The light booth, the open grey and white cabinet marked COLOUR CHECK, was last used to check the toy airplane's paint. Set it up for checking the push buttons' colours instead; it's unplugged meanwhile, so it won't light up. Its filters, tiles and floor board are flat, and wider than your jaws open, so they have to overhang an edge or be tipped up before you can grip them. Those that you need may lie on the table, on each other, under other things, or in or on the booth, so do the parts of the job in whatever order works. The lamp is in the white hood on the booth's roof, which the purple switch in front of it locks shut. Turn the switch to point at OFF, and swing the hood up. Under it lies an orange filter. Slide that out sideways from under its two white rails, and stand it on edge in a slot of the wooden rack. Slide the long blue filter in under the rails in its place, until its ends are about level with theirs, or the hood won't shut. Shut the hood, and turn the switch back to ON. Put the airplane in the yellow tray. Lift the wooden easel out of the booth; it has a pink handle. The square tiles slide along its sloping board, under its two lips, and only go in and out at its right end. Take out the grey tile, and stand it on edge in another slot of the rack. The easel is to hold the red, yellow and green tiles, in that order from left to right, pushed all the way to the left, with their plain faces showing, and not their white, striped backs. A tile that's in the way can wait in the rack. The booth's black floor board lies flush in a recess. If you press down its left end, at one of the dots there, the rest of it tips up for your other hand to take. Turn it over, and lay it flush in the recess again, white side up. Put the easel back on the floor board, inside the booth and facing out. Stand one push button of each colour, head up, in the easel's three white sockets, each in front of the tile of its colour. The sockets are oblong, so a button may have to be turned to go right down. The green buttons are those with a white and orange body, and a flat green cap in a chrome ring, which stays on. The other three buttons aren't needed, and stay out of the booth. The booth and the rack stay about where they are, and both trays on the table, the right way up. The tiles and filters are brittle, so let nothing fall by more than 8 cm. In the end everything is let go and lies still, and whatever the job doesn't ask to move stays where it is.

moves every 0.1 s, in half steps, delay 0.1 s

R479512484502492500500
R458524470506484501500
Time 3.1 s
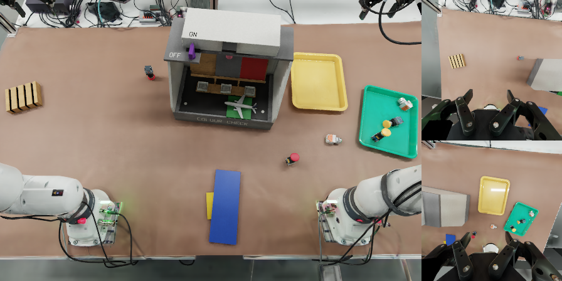C570 R625648405501599485599501512084e633596298 L363642405495600496599506516085e371595292

R440534454508476501495
R429538439512472499495
R430536428512472499492
R435534424514470499500
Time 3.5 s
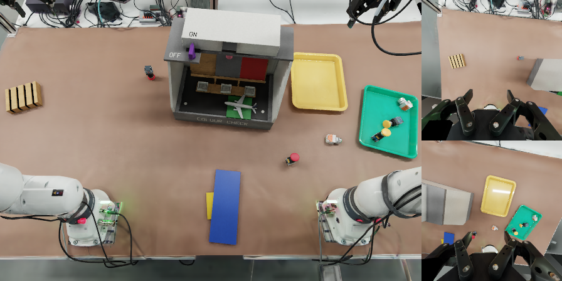C570 R615653401502599488597501523079e632595292 L363642405495600496599506516085e371595292

R441536422514470497494
R442538427514470497500
R442538429514470495494
R444540431516468495500
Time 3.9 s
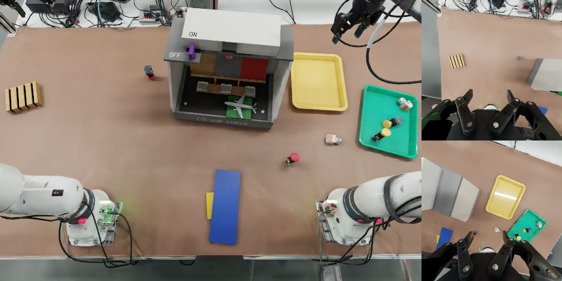C570 R604659392503600493593500536073e632593281 L363642405495600496599506516085e371595292

R444538433517468493494
R446538435517466493500
R446538435517466491493
R445536437517466491500
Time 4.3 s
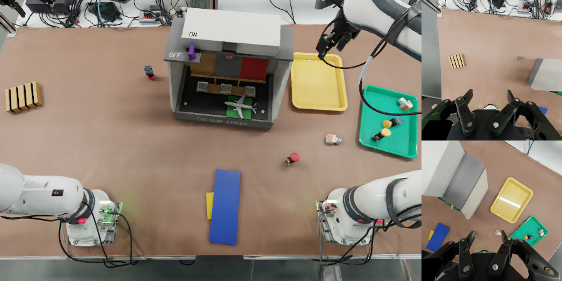C570 R592666383506600500585495552065e632592272 L363642405495600496599506516085e371595292

R445538441515466491493
R445536443515466491500
R445538445515466491493
R444538449515466491500
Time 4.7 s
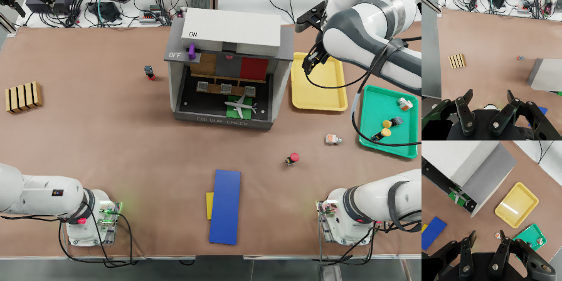C570 R582672376509600505577490563060e633593267 L363642405495600496599506516085e371595292

R444538451515466491492
R444538453513468491500
R444540457513468491492
R443540461511468491500
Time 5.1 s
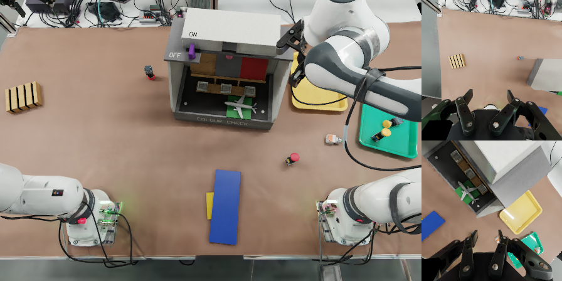C570 R571679369511599510566485574052e632593264 L363642405495600496599506516085e371595292

R443544465511468491493
R440546471509470493500
R436552480507470493494
R431558488505470494500
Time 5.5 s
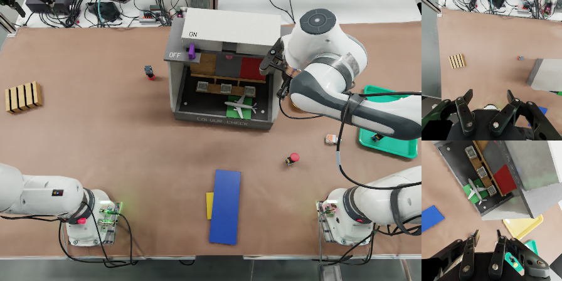C570 R561687362513598516552479583043e631593265 L363642405495600496599506516085e371595292

R428564498502470496500
R427568504500470496500
R428570514498472498500
R430570522496472500500
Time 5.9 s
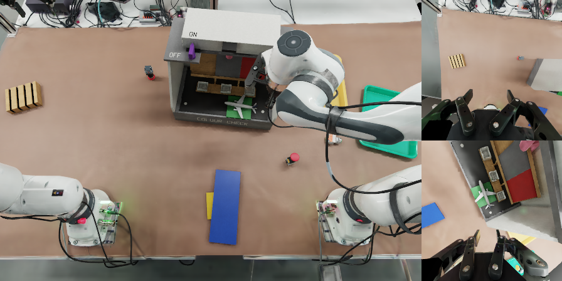C570 R551697361512598518540479589042e627593272 L363642405495600496599506516085e371595292

R432568538494472503500
R433566550493474505500
R438564563493476507500
R446562567493478507500
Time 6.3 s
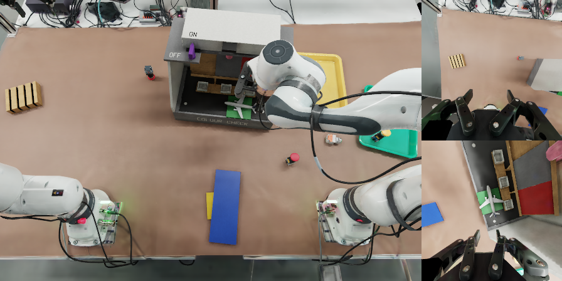C570 R544707364508598516531482593042e622594281 L363642405495600496599506516085e371595292

R463544559495484506500
R473542550498488504500
R480538540500490504500
R483536535500492502500
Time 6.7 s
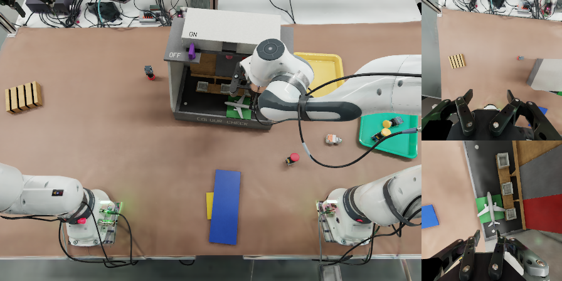C570 R539716370504599513525486596042e618596292 L363642405495600496599506516085e371595292

R487532531502492502500
R490528527
R492522525
R494518522
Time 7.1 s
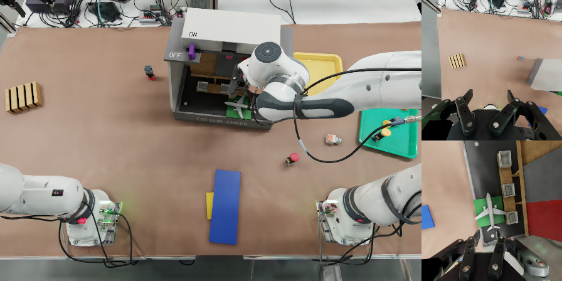C570 R538721372503599513524487596042e616598295 L363642405495600496599506516085e371595292

R494516522
R496516520
R496516520
R496514518
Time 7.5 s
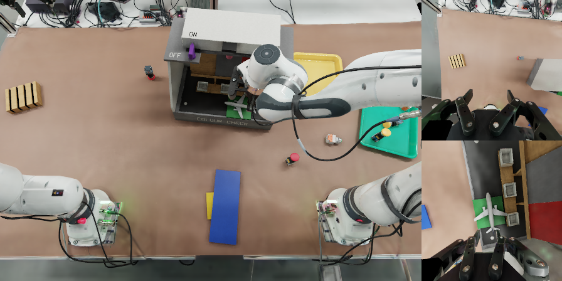C570 R538723373503599513523487596042e616598297 L363642405495600496599506516085e371595292

R496508518
R497504516
R495500516
R495498516
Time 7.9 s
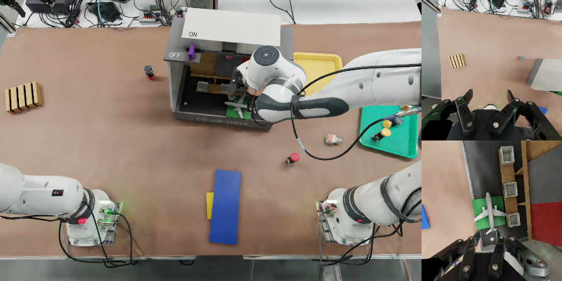C570 R538724373503599513522487597042e615599298 L363642405495600496599506516085e371595292

R495498516
R497498514
R497500510
R497500506
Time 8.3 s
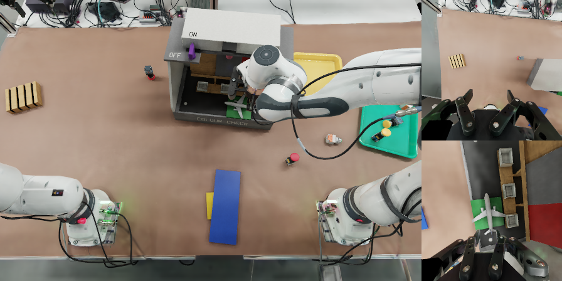C570 R538724375503599514522486597042e615599299 L363642405495600496599506516085e371595292

hold
hold
hold
hold
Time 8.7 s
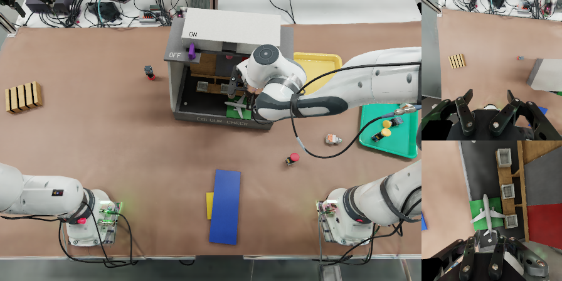C570 R538724375503599514522486596042e615599300 L363642405495600496599506516085e371595292

hold
R500518502498494500500
R501538506498486500500
R501552508498482500500
R503558510498480500500
R505550509498482500500
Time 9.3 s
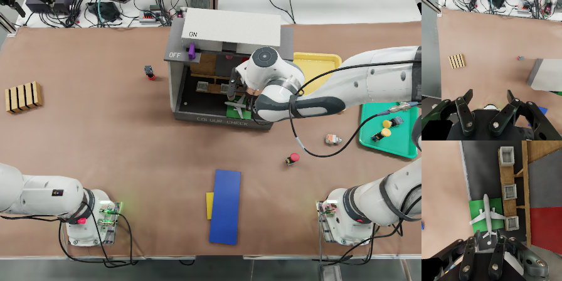C570 R537730376502599514517486598042e614601303 L363642405495600496599506516085e371595292

R505540507498486500500
R506530505498490500500
R504522504500492500500
R504512502500494500500
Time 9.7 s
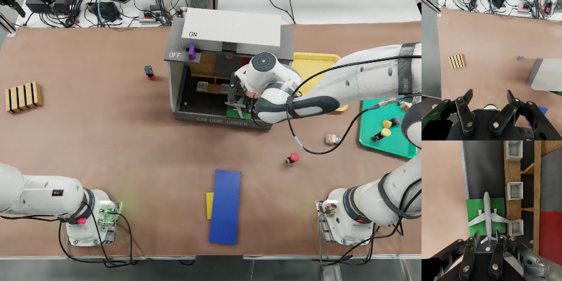C570 R538735377502599513514486598042e613603306 L363642405495600496599506516085e371595292

R504512502500494500500
R504514502
R504518502
R504520502
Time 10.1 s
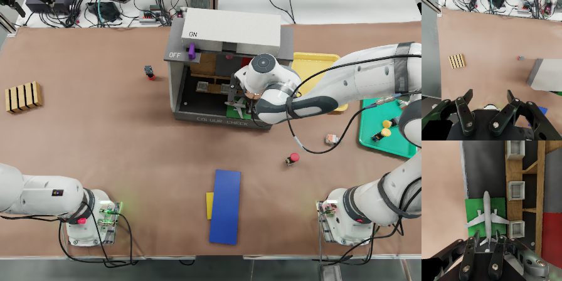C570 R538737377502599514513486598042e612603307 L363642405495600496599506516085e371595292

R504516502
R502510500
hold
hold
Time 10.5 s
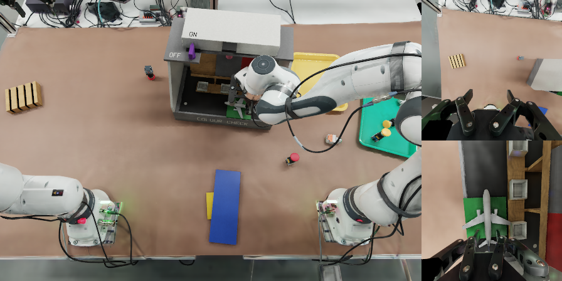C570 R538739377501599513513487598042e612604309 L363642405495600496599506516085e371595292

hold
hold
R502498500500498500460
R502498500500498500460
R502498500500498500460
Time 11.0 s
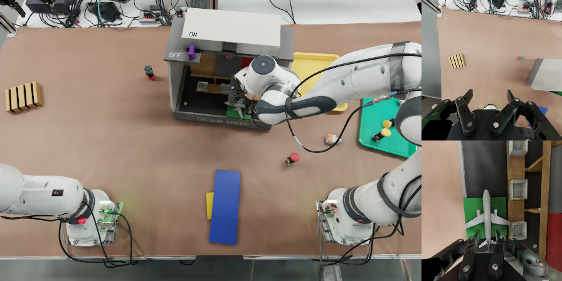C570 R538739378501599513513486598019e612604309 L363642405495600496599506516085e371595292

R502498498500498500476
R500498498500498500484
R500498498500498500484
R502498498500498500484
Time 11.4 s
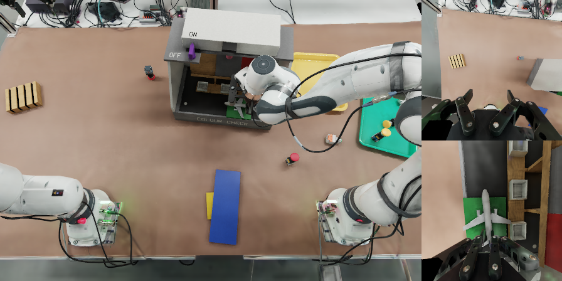C570 R538739378501599514512486598015e612604309 L363642405495600496599506516085e371595292

hold
hold
hold
hold
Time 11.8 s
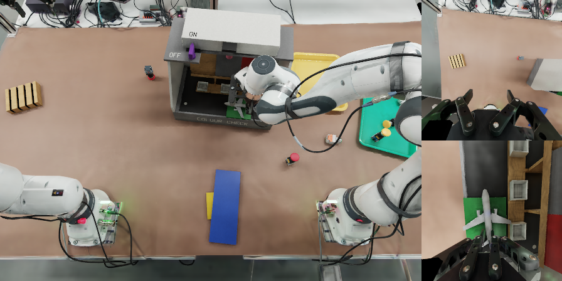C570 R538739378501599514511486598015e612604308 L363642405495600496599506516085e371595292

hold
hold
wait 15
R497478488 L528500497500502500495
R494454477 L555502495500504500495
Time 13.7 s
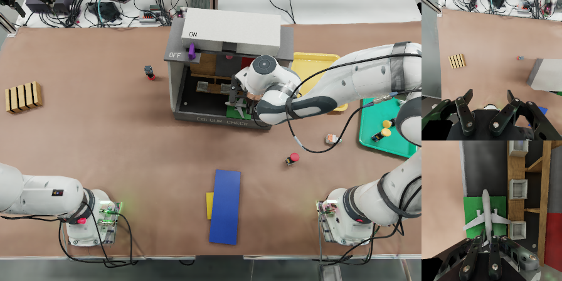C570 R538738377501599514512486598015e612603307 L363642405495600496599506516084e371595292

R494444453 L581502491500506498490
R496440429 L596502486500504498495
R500444412 L600502483500504498491
R503450404 L600502481500504498495
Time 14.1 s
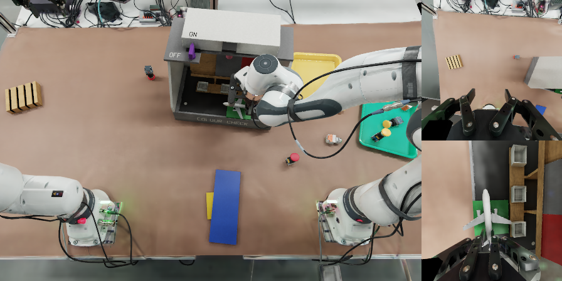C570 R535730368499599513511487599015e614599299 L377643405494600496599506511072e373595292

R510452407 L598502479502504496490
R520452409 L596502476502504496495
R539450423 L594502476502504496490
R556448433500500496490 L596502476503504494495
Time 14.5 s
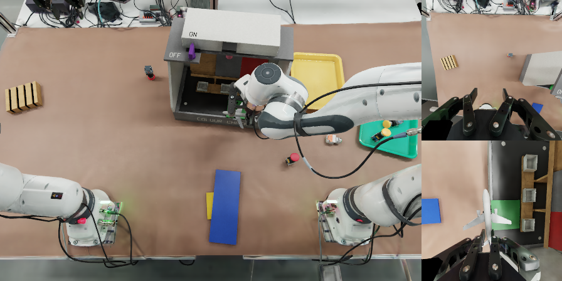C570 R537724355499599513511488599015e619595287 L391643404494600496600506508063e375595292

R571444444502496496490 L598502479503504494490
R581444451502494496490 L598502479503502494495
R588444458502494496490 L598502481503502494491
R590446462502494496490 L598502483503504494495
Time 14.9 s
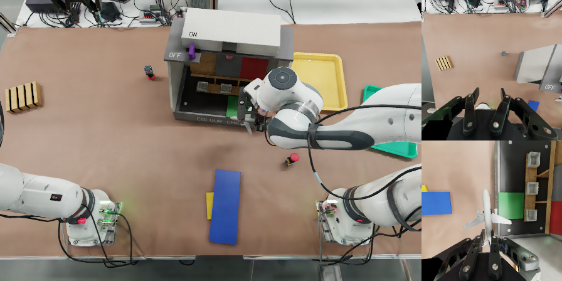C570 R547717348500599513508488599015e627593272 L406643401495600497600505505053e377595291

R593448468502494496490 L600502485503504494490
R595450474502492498490 L600504487501504494495
R596456482502492498490 L601504491501504494490
R597460489502492498490 L603504493501504494495
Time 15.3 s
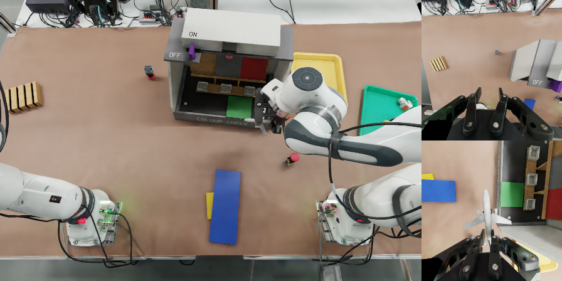C570 R559711346500599513505487599015e635594260 L418644398495600498600505501045e379595292

R599466497502492498490 L605502497501502494492
R596472505500492498490 L605498497501502494500
R593478514500492500490 L604498499501504494494
R592482522500492498490 L604496499501504494500
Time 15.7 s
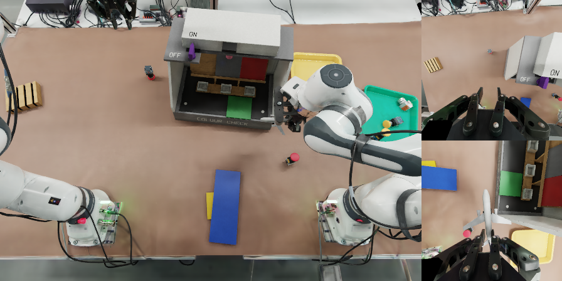C570 R573708346499599514501486599015e642596251 L432644397496600498600504499037e382596294

R591488534500492498490 L602496499501504494500
R592494544500492496490 L600496499
R593498557503492494490 L600496499500504496500
R592502566503492492490 L599496499
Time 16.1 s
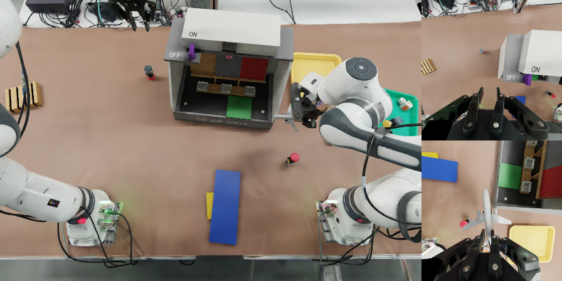C570 R585708350496599512497488599015e646597248 L447645395498600499600501496034e385598298

R588506572505494492490 L599496499500504498500
R583510580505494492490 L596496501502504500500
R577518585505494492490 L592496500502504502500
R574526589503494492490 L590496500502504502500
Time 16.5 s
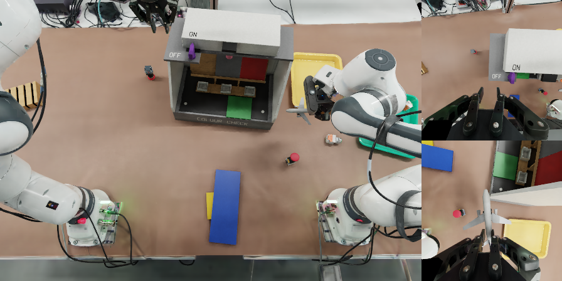C570 R597708358495599514494486599015e646597250 L462645394501600499600499492034e390601303

R572532595501494492490 L590498500502504502500
R570534599499494490490 L590498502502504502500
R567534604499494490490 L572522504
R566534610499494490490 L554544505502502504500
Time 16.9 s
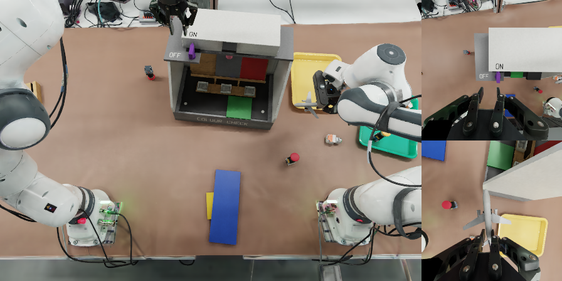C570 R606712368494599514491485598015e644595257 L476646392502600499599498489034e396605308

R564536612499494490490 L528558506
R566538612499494490490 L511562511
R564540612497494490490 L501542508
R562542612497494490490 L494524503506498503500
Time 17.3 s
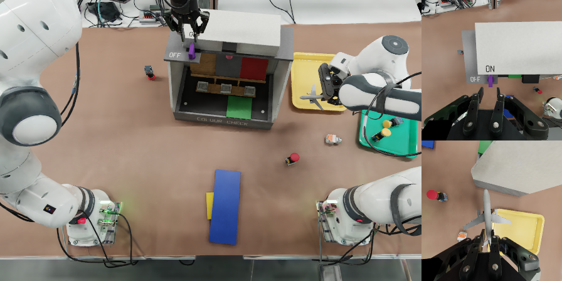C570 R614716379494599515488485598015e641593269 L481655393501600497599499488034e399607310

R558544614497496490490 L490506503506498503500
R556546613499496492490 L488498503506498503500
R554548613499496494490 L486494503506498503500
R554550613497496494490 L486494503506498503500
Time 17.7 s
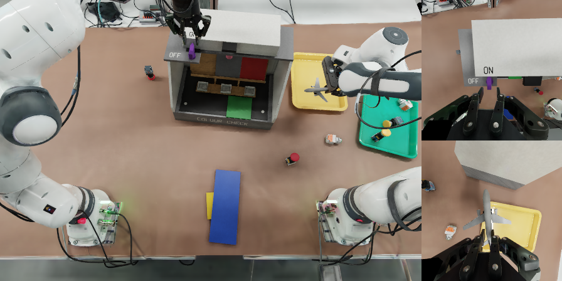C570 R622722393495599515485485598015e637593284 L481656393501600498599499488034e399607310

R552550613497496494490 L486496501504498502500
R552552615497496494490 L488498497
R550554615499496494490 L492500497
R550556613499496494490
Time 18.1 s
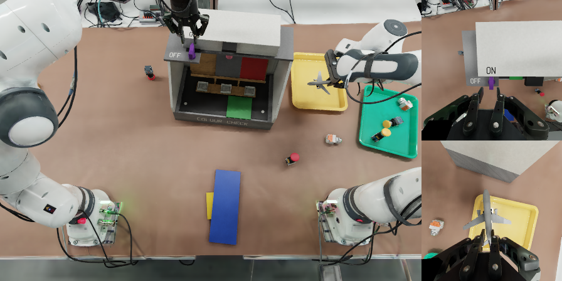C570 R627726404494599514484485598015e634596296 L479656393500600499599500489034e398606309

R550558613499496494490
R548558611497496494490 L504502500
R546560611497496494490 L504500500
R543562606496496496490 L504500502
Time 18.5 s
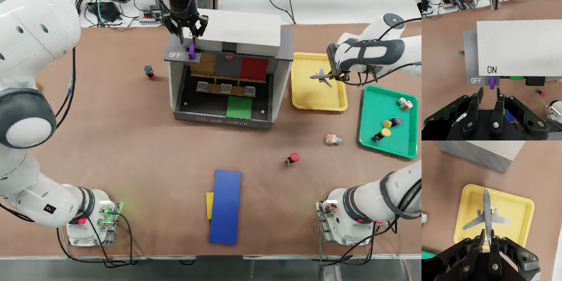C570 R634731416496599515482484597015e631600308 L479656393500600499599500489034e397606308

R529554583496496496490
R518560564494496497490
R510564547494496497490
R505564537 L504500502
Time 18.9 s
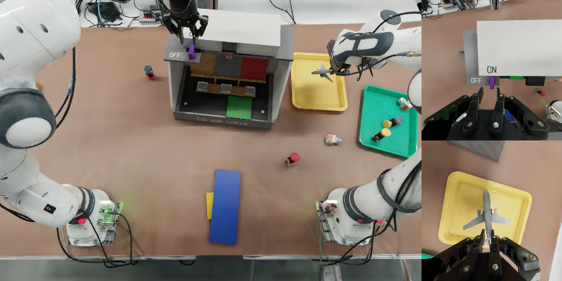C570 R638738425497599515481485597015e629606318 L479656393500600499599500489034e397606308

R505560533 L504500502
R505554529 L504500502
R506548527
R504544524
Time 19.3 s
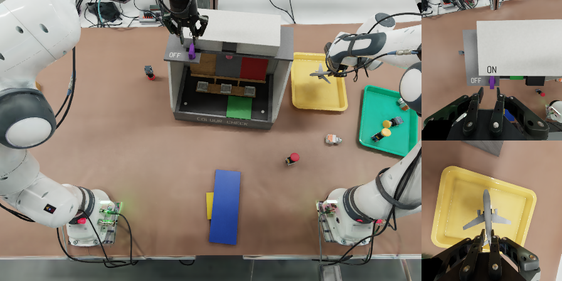C570 R639743426497599514481486597015e629608322 L479656393500600499599500489034e397606308

R502542522
R502542522
R502544522
R502540522
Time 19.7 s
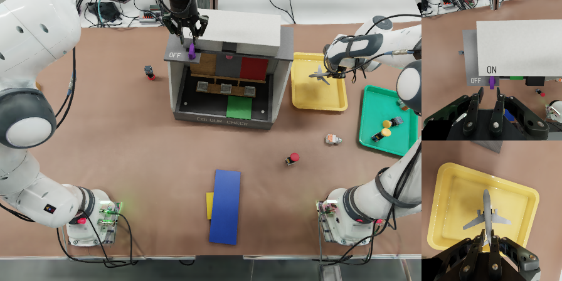C570 R639746426497599514480486597015e629610324 L479656393500600499599500489034e398606309

R502536520
R502530520
R502526520
R502524520
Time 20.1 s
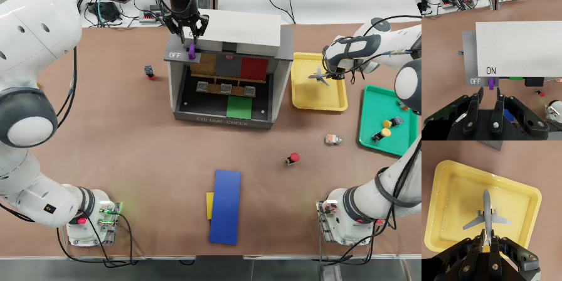C570 R639747426497599514480486597015e629611325 L480656393501600499599499489034e398606309

R500524520
R502522518
R501518514
R501510508
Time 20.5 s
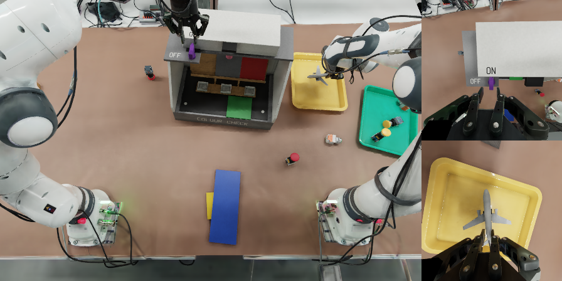C570 R639750428497599513480486597015e629612327 L480656393501600500599499489034e398606309

hold
R498496498
R498492496
R499492494
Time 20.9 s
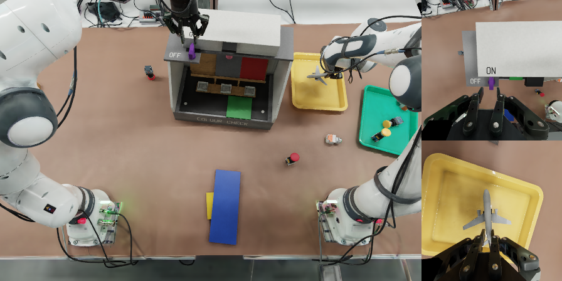C570 R639751429497599513480487597015e629614328 L480656393500600499599499489034e398606309

R499494492
R499494492
R499494492
R499494492
R499494492
R499494492
R501496492
R501498490
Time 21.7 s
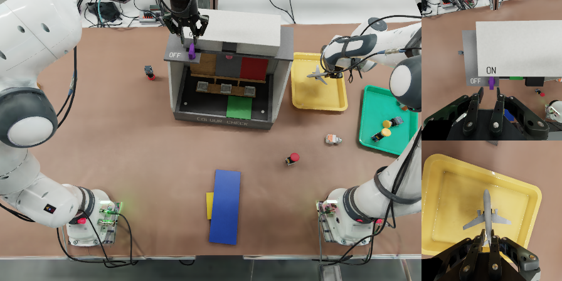C570 R639750430497599514480486597015e629613328 L479656393500600499599500489034e398606309

R501500492
R501500494
hold
hold
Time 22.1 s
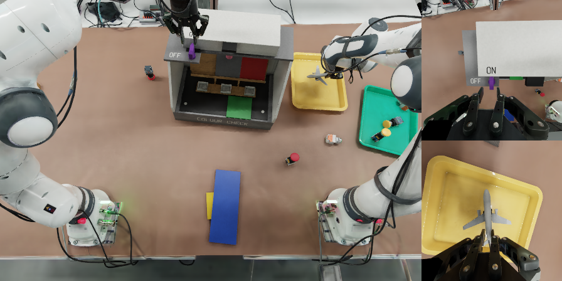C570 R639750428497599513480487597015e629613328 L479656393500600499599500489034e398606309

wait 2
R502518500
R502534500
R502538502
R501544508
R505546514
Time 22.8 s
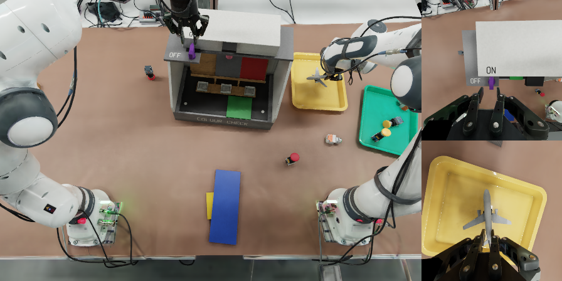C570 R638752426497599511480488597015e629614328 L480656393500600499599500489034e398606309

R507546517
R506540519
R506536521
R504534520
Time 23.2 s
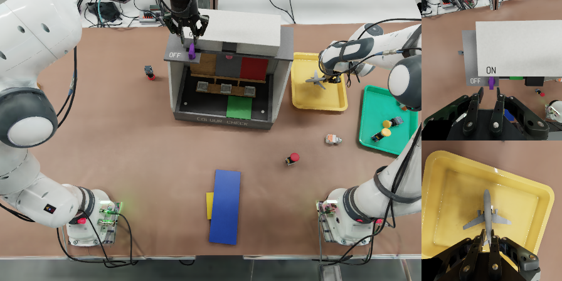C570 R638756426497599511479489597015e629615330 L480656393500600499599500489034e398606309

R504530522
R504532522
R504536522506502503490
R504534522506502503490
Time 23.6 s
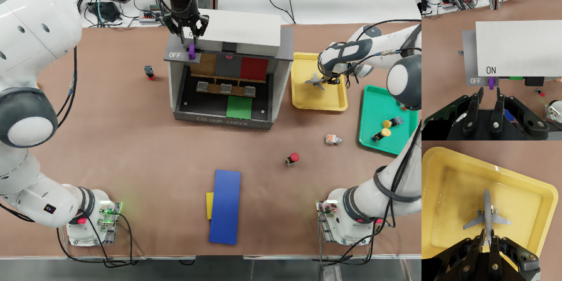C570 R638758426497599511479489597015e629616330 L480656393500600499599500489034e398606309

R504530522506502503490
R504524522
R502520522
R500518524
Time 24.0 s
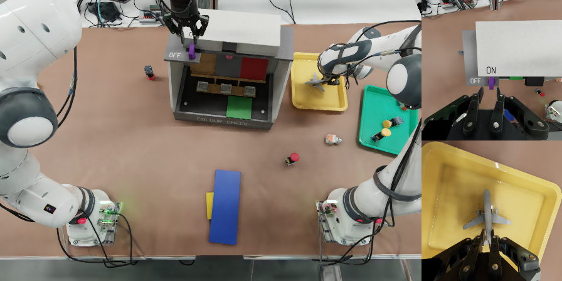C570 R639759426497599511479488597015e630617331 L480656393500600499599500489034e398606309

R500518524
R502518520
R503514516
R501508512
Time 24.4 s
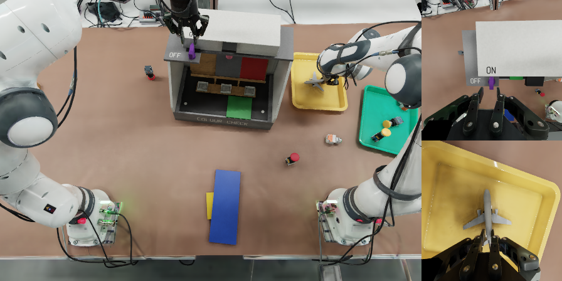C570 R639761428496599513480486597015e630618333 L480656393500600499599500489034e398606309

R499502508
R500498504
hold
hold
